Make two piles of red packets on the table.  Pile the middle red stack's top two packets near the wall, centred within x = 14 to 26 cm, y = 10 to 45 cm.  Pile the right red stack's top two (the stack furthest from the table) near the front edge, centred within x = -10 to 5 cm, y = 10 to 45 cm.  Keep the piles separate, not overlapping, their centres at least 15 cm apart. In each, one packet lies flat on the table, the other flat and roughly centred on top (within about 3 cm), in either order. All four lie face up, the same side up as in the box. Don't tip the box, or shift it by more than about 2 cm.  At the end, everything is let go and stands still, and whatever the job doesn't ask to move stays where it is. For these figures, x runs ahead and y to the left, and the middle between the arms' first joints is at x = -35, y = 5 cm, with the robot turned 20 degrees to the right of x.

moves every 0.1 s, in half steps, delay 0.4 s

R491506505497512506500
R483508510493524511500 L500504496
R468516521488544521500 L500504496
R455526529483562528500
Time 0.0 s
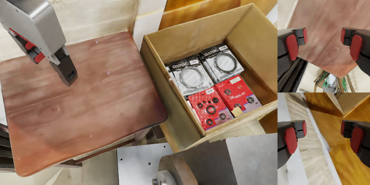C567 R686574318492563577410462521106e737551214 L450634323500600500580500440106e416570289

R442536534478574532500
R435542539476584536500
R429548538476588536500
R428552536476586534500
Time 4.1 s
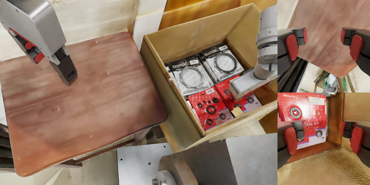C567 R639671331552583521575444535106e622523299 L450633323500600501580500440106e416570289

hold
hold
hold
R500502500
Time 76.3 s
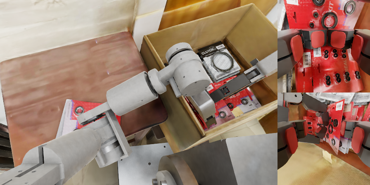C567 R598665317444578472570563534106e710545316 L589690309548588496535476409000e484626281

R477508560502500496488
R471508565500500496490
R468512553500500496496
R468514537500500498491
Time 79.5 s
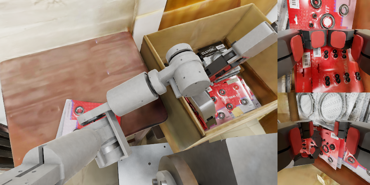C567 R589671339451584475575555536070e690546326 L589690308548588495535476409000e484626281

hold
hold
hold
hold
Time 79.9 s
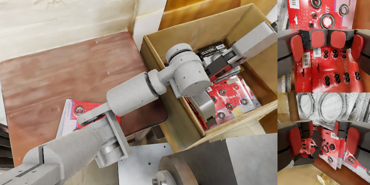C567 R589671339451584475575555536073e690546326 L589690308548588495535476409000e484626281

hold
hold
hold
hold
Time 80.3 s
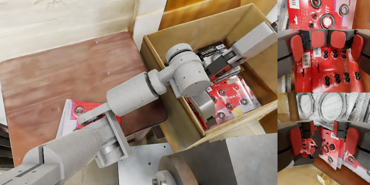C567 R589671339451584475575555536068e690546326 L589690308548588495535476409000e484626281

hold
hold
hold
hold
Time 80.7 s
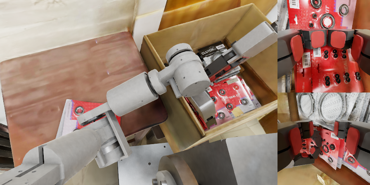C567 R589671339451584475575555536069e690546326 L589690308548588495535476409000e484626281

hold
hold
hold
hold
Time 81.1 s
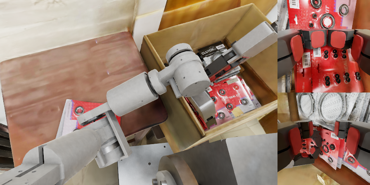C567 R589671339451584475575555536073e690546326 L589690308548588495535476409000e484626281

hold
hold
hold
hold
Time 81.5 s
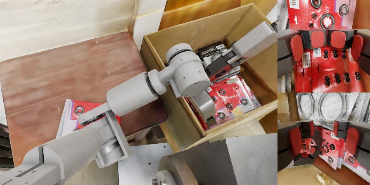C567 R589671339451584475575555536069e690546326 L589690308548588495535476409000e484626281

hold
hold
hold
hold
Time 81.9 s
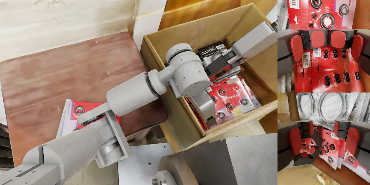C567 R589671339451584475575555536070e690546326 L589690308548588495535476409000e484626281

hold
hold
hold
hold
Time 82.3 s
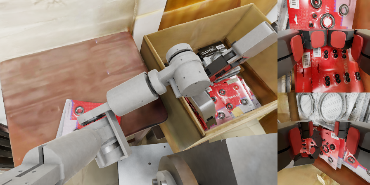C567 R589671339451584475575555536072e690546326 L589690308548588495535476409000e484626281

hold
hold
hold
hold
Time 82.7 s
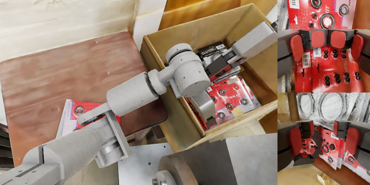C567 R589671339451584475575555536067e690546326 L589690308548588495535476409000e484626281

hold
R498502500
R498504498
R498504498
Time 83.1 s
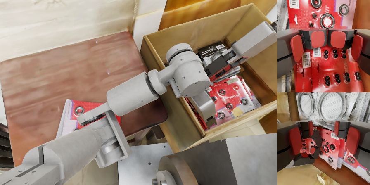C567 R589671339451584475575555536072e690546326 L589690308548588495535476409000e484626281

R498504500
R498504500
R498506500
R498506498
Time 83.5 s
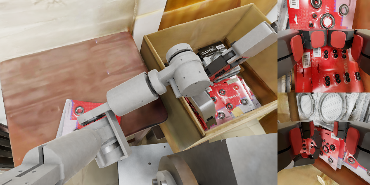C567 R589671340451584476575555537068e689546326 L589690308548588495535476409000e484626281

R498504498
R498504502
R498506500
R498506498
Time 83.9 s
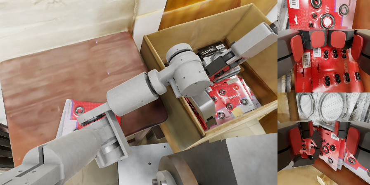C567 R589672339451584476575555537072e689547326 L589690308548588495535476409000e484626281

R498506500
R500506500
R498504498
R498504498
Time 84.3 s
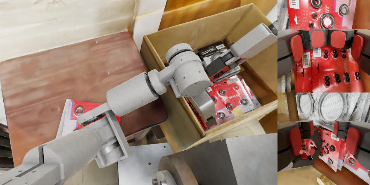C567 R588673339451584476575555537071e689547326 L589690308548588495535476409000e484626281

R500506500
R498506500500498498500
R498506500
R498504500
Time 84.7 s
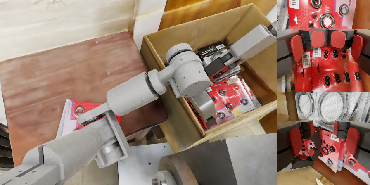C567 R588674339451584476575555537068e688548326 L589690308548588495535476409000e484626281

R500504500
R500506500
R498506500
R498506500
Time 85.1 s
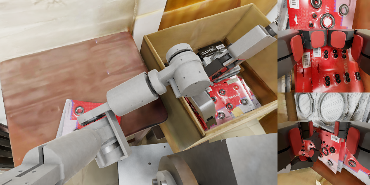C567 R587675339452584476575554537072e687548327 L589690308548588495535476409000e484626281

R500506498
R500504500
R500502502
R500504500
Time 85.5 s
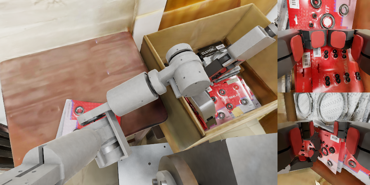C567 R587676339452584475575554537072e687549327 L589690308548588495535476409000e484626281

R500506500
R500500500
hold
R500500500
hold
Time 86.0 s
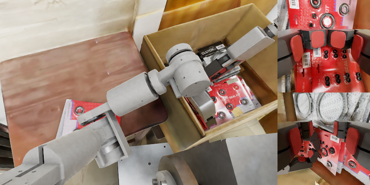C567 R587677339452584475575554537070e687549327 L589690308548588495535476409000e484626281

R500500504
R499502506500502500500
R499502506500500500500
R499500510
R499500512500494500500
R498500514500490502500
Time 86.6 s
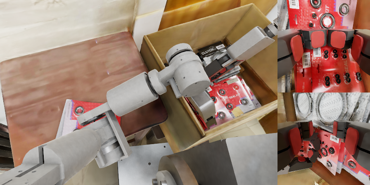C567 R587677339452584475575554537070e687550327 L589690308548588495535476409000e484626281

R497500510502492502500
R499500506502494500500
R501492506
R502484504
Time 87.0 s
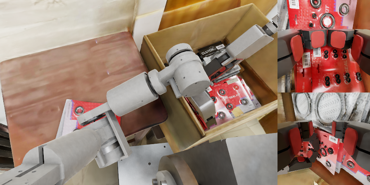C567 R588677341452584473575555538068e685551328 L589690308548588495535476409000e484626281

R509472495500502500504
R516462486500504500506
R525464475500504500504
R530470467500504500506
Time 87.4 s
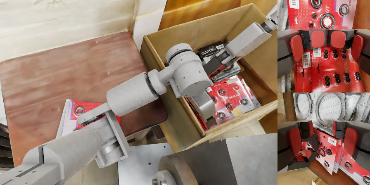C567 R587676342453584472573555541071e684552328 L589690308548588495535476409000e484626281

R531486459502502500508
R532498447502502500508
R537502442500502498509
R537504438500502498511
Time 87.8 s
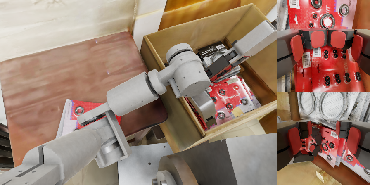C567 R591669337452584473574555539080e690546325 L589690308548588495535476409000e484626281

R528504451502502498509
R520502466502502498510
R509500487
hold
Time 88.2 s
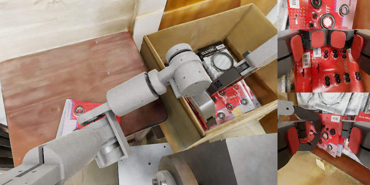C567 R598669325453584474575554539097e699540320 L589690308548588495535476409000e484626281

hold
hold
hold
L502500496
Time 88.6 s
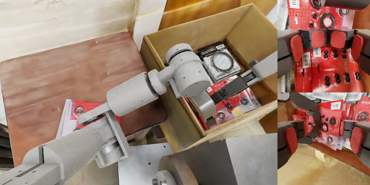C567 R602669318453585475576553538106e704538317 L589690308548588495535476409000e484626281

L503500494
L503500492498498500500
L503500488496500500500
L506500487
L505500489496500500500
L505502491
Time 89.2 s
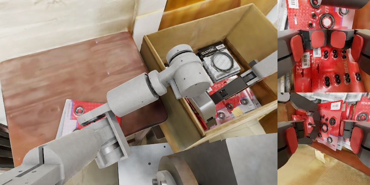C567 R602669318453585475576553538106e704538317 L589690308548588496535476409000e485626281

L503502492
L500500496
hold
hold
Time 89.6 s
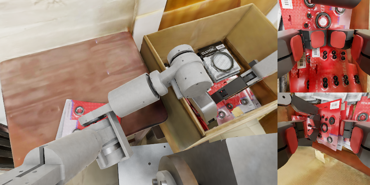C567 R602669318453585475576553538106e704538317 L590690306548587493535474410000e485626280

hold
R493498511500500502493
R487496525500500502493 L500500502
R479494542500502502492 L500500504
R472492549498502504494 L497500506502500500500
R470496549498500502496 L497500508
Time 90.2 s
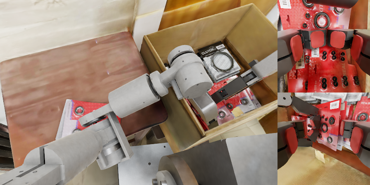C567 R602669319453585475576553538103e703538317 L590690305548587493535473410000e486626280

R469500543500500500492 L497500508502502500500
R466508538500500500489 L499498508
R464514538500500500493 L499500506
R467518529500500500496
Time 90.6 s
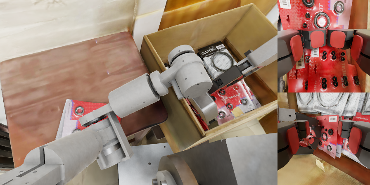C567 R598668330452584476575554537091e699541320 L590690305548587493535473410000e486626280

R472520519498500502491
R483522510
R490526501
R494524499
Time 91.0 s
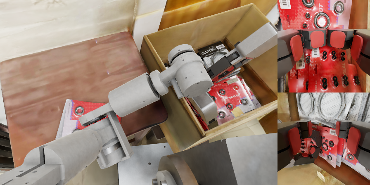C567 R591670339452584476576554537075e691545325 L590690305548587493534473410000e486626281

R494522501
R496514504
R498506504
R499502506502498500500
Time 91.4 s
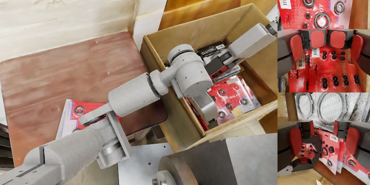C567 R587675340451584475575555536070e687549327 L590690305548587493534474410000e486626281

R499502510502496500500e484498502
R500502516500494500500e477504506
R500500518500492500500
R500500514
